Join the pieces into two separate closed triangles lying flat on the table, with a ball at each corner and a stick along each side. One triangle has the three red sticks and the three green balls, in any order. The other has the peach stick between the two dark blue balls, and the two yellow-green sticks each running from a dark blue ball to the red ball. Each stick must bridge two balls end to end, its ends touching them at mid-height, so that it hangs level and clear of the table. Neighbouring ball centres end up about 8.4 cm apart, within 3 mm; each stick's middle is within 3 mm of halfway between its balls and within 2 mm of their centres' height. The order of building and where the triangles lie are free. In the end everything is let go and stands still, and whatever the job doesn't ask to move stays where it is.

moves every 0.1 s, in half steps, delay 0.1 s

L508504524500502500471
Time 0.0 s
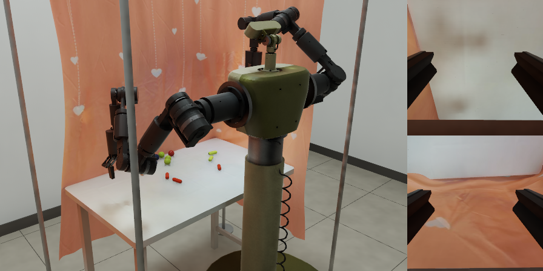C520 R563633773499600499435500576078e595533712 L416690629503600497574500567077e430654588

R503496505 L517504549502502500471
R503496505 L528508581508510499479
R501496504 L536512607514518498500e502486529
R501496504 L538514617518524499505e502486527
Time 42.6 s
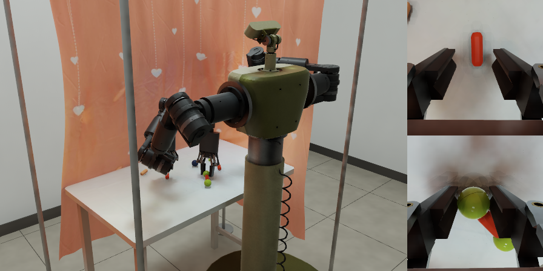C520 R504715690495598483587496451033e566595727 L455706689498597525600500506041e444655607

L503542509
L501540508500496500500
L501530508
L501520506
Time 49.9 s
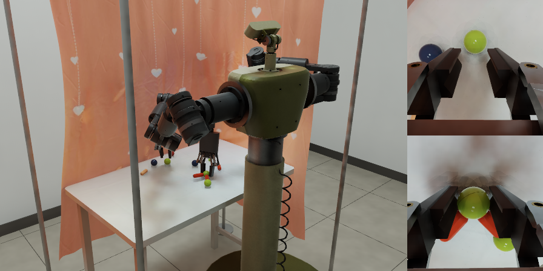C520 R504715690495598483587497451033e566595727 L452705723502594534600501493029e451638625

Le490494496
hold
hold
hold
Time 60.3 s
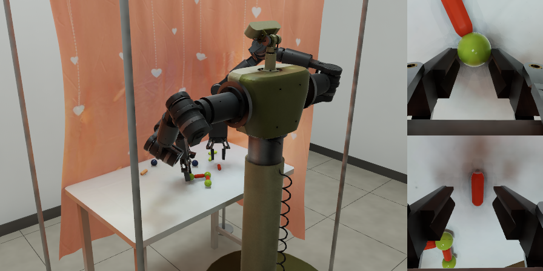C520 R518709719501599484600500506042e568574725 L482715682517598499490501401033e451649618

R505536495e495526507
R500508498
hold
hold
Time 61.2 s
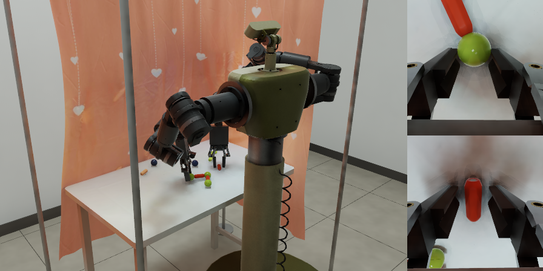C520 R519717718501599484600500507025e567580726 L482715682517598499490501401033e451649618

R500500500500500500493
R500500500500500500493
R500500500500500500492
hold
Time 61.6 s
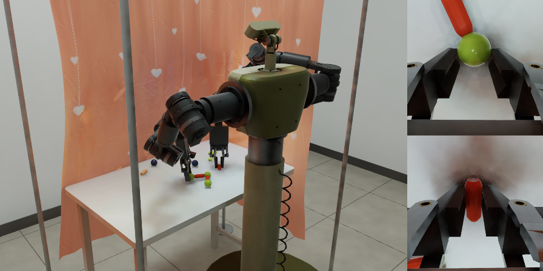C520 R519717718501599484600500507017e567580726 L482715682517598499490501401033e451649618

hold
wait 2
R501456506
R500412514
R496442510
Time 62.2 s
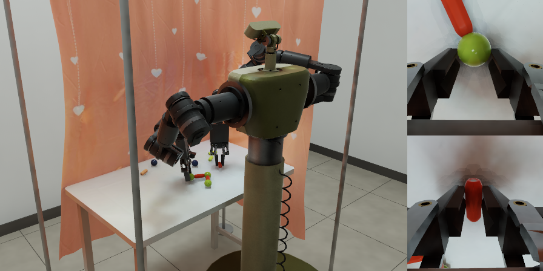C520 R520711719502599484600499507017e568577726 L482715682517598499490501401033e451649618

R497484506e510494512
Re506504513
hold
hold
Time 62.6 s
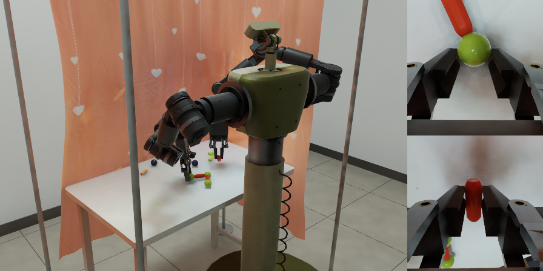C520 R519706720501599484600500507017e570573727 L482715682517598499490501401033e451649618

hold
R500500498e502500500
R499500496500504500490e500498500
R497500493500510500490e500498498
R497500491502514498490e500498498
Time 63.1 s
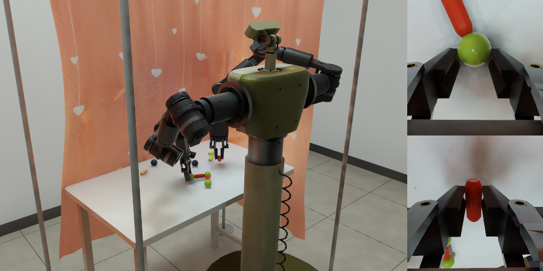C520 R519706720501599484600500504017e570573727 L482715682517598499490501401033e451649618

R496498487502518498490e498498498
R494498485502522498490e499498496
R493498483502524498490e497498495
R491498480500526498490e497498493
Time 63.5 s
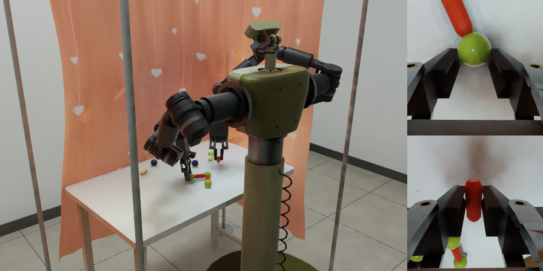C520 R518706717500599485599498488017e570573727 L482715682517598499490501401033e451649618

R489498478502528498490e497498493
R490498476502532498490e499498494
R490496474500532498490e497496493
R490494472500532498490e497496493
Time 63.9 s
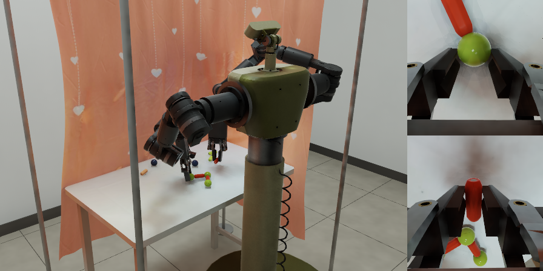C520 R516705712499599486593496465017e570572725 L482715682517598499490501401033e451649618

R488494472502532500490e499496494
R486494472502530500490e499496494
R486494472500530500490e497498491
R488494472500530500490e497496491
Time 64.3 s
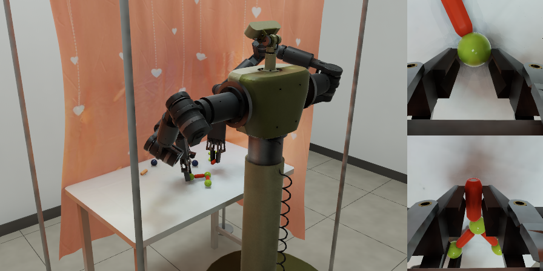C520 R514704706497599488581496442017e569571724 L482715682517598499490501401033e451649618

R488494472500528500490e499496494
R488494472498526502490e499496494
R490494474498524502490e499496496
R491494478500520502490e499498496
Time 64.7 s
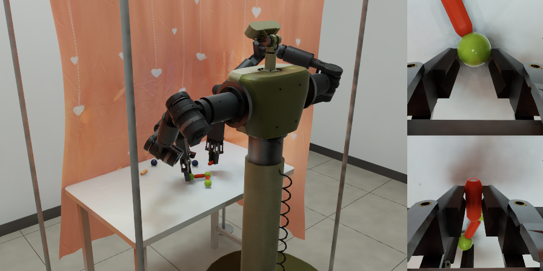C520 R512703700494599488566495425017e569571722 L482715682517598499490501401033e451649618

R491494480500518502490e499498496
R492496485498514500490e499500496
R496498487498510500490e498500498
R497498491500506502490e500498498
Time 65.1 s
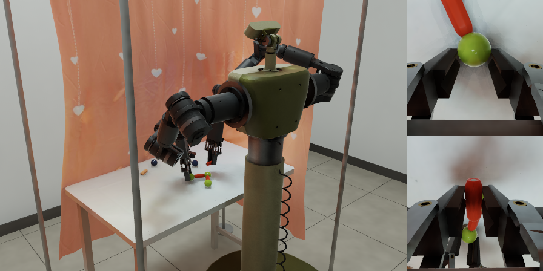C520 R510702696492599488556495418017e569570722 L482715682517598499490501401033e451649618

Re500498500
hold
hold
hold
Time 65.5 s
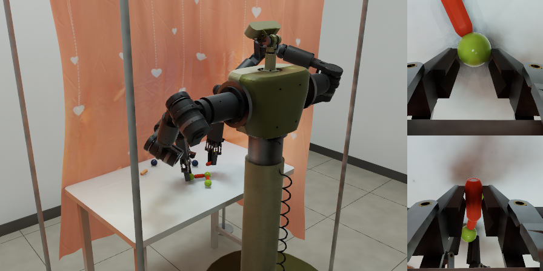C520 R510702695491599489555495417017e569570721 L483715682517598499490501401033e451649618

hold
R500500498500502500490e500502502
R499500496500508498490e498504502
R499502494498514498490e498506500
R498502490498520500490e498506502
R496502485500526500490e498508502
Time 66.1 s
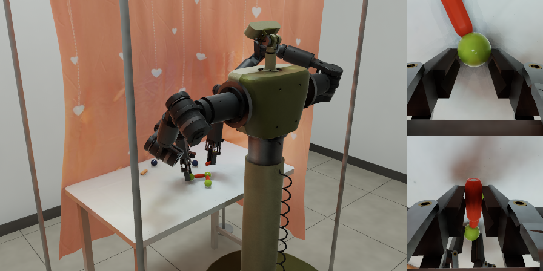C520 R509702695491599489548495412017e569570721 L483715682517598499490501401033e451649618

R495502483500530498490e496510499
R493502483498532500490e496510499
R493502481498532500490e496508499
R491500478498532500490e496510499
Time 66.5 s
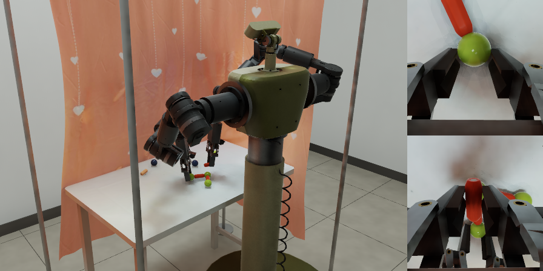C520 R508702691489599491525494403017e568572721 L483715682517598499490501401033e451649618

R489500480498532502490e498510502
R491498480498530502490e498508502
R491498482498526502490e498506502
R492498485496522501490e498506500
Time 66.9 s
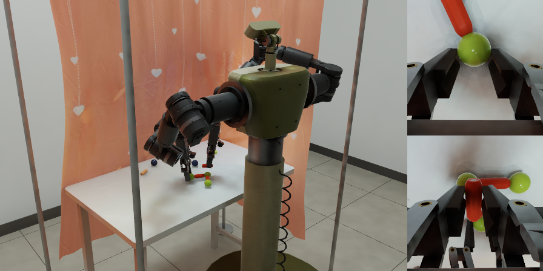C520 R506702687486599492501492400017e567574721 L483715682517598499490501401033e451649618

R494498489498516502490e500504502
R495498493500510502490e500502500
R498500498e500500500
R500500500
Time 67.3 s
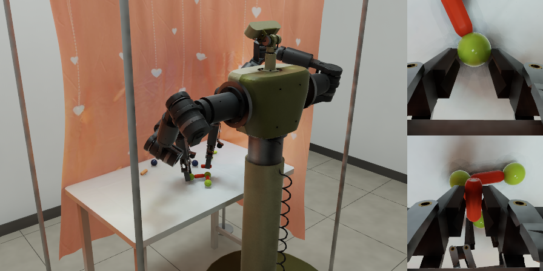C520 R505702685485598492491490401017e567575722 L483715682517598499490501401033e451649618

hold
hold
hold
R499502496e500506502
R496506489498508500490e495518503
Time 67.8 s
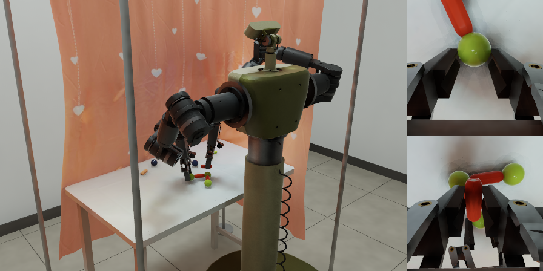C520 R505702684484598492491490401017e567575722 L483715682517598499490501401033e451649618

R493510479496516497490e493530505
R488512472496520497490e489544504
R485514467496526499490e489552506
R481514467496532501490e491560505
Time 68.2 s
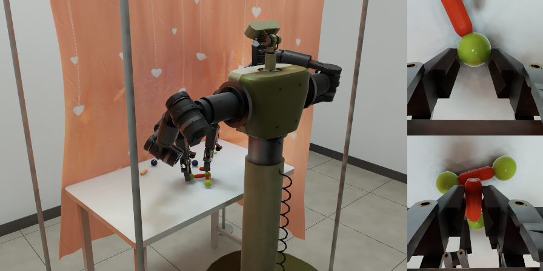C520 R503704680485598492477488403017e565582722 L483715682517598499490501401033e451649618

R478512470496534501490e491562503
R477510476494534501490e492560501
R476508482496534501490e494556499
R480506487496532501490e496548497
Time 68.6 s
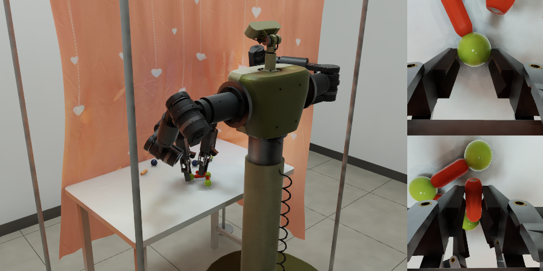C520 R498706674482598493453485413017e564594723 L483715682517598499490501401033e451649618

R485504490496524501490e498536498
R490502496498514502490e500520498
R496500499500506502490e500508500
hold
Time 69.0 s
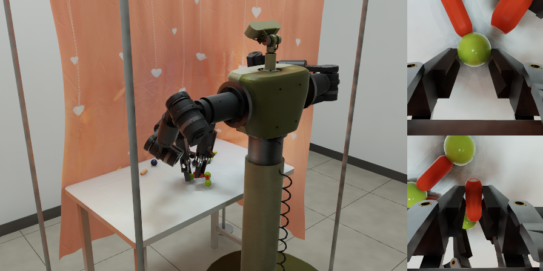C520 R495706672479598494440482422017e563601722 L483715682517598499490501401033e451649618

hold
hold
hold
R502516502e500510500
R505546507e502526500
